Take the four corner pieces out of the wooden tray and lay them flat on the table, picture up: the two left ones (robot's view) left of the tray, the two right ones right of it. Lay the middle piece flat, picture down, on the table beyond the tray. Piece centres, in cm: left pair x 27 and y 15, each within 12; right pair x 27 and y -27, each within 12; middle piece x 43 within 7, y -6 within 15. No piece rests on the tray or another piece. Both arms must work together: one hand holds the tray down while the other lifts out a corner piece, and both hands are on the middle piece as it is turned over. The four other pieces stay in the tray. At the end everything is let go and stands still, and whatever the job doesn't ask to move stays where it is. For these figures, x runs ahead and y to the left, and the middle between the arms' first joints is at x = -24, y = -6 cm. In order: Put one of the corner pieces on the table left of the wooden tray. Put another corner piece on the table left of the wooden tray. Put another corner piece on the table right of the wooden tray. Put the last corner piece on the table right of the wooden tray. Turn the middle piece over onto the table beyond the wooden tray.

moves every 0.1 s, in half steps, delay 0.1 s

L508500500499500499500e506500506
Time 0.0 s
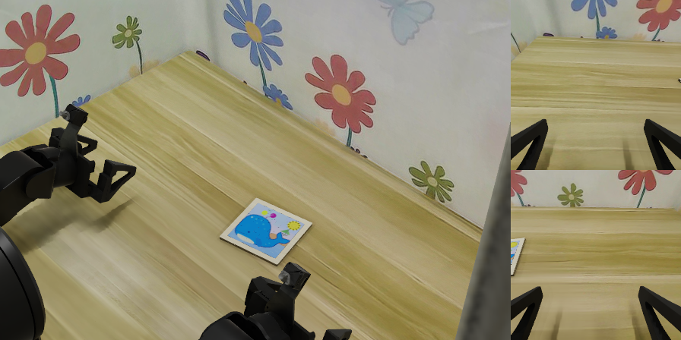C542 R528737435566538565570500429100e451733342 L446738517565537567573497431099e355734438

L535498496493502496500e519502521
L572496487486504494500e538502541
L610492479479508493500e563500565
L630494468475510495500e577496579
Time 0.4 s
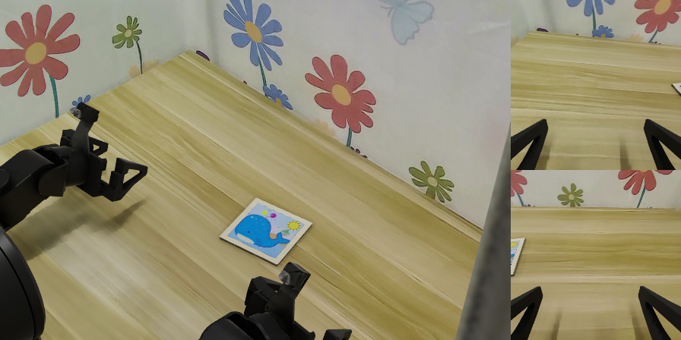C542 R528737435566538565570500429100e451733342 L454738515565540564573490433099e360734442

L640500455472512500500e585486590
L640506441470516507500e594476596
L630510437473516516500e598464600
L610514440476514524500e598452600
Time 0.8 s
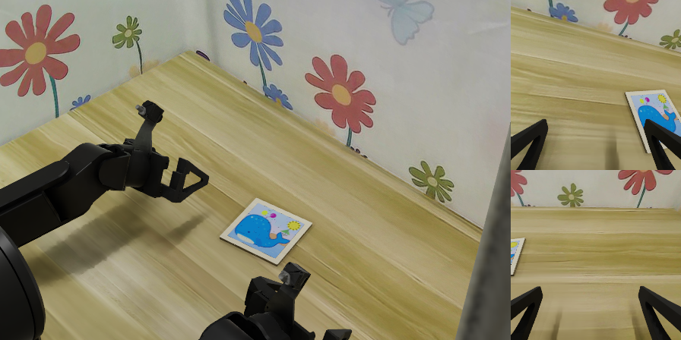C542 R528737435566538565570500429100e451733342 L480737505568554549569474433099e377731458

L587518443480512531500e595444594
L563520456485508533500e588436584
L539522469490504533500e577434573
L517522486496498533500e565436562
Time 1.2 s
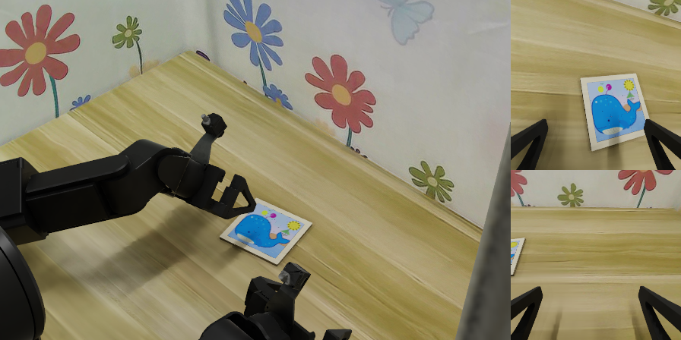C542 R528737435566538565570500429100e451733342 L496740492558574534570475434099e396720475

L504520499500496528500e551442551
L500514508502496521500e538454538
L496510513503498514500e521472524
L493508513503498508500e507486513
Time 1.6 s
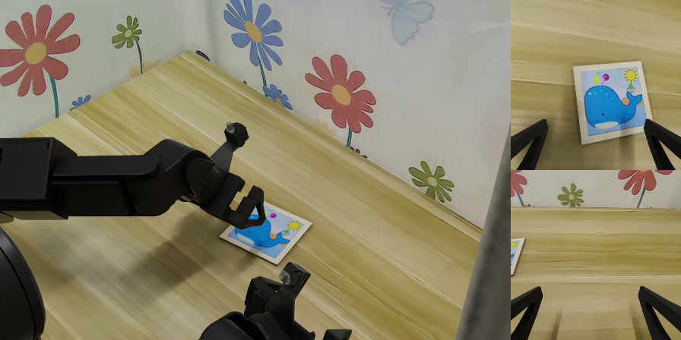C542 R528737435566538565570500429100e451733342 L498742490545583533575485436099e406711484

L493508510
L496506510
L497504511
L497504511
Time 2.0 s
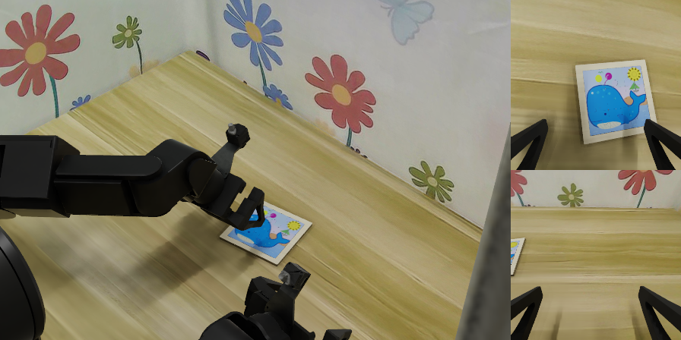C542 R528737435566538565570500429100e451733342 L498743490543584534576487436099e407710485

L497502509
L499502504
hold
hold
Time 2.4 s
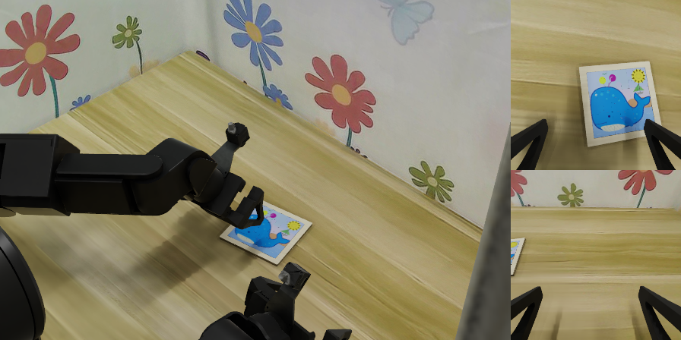C542 R528737435566538565570500429100e451733342 L497743491542584534576488436099e407709485

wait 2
R499502510500496500500e506500503
R495504542500486497500e523500514
R488512584499472496500e545500531
R480514626499456493500e575496549
R473518644497446492500e594488562
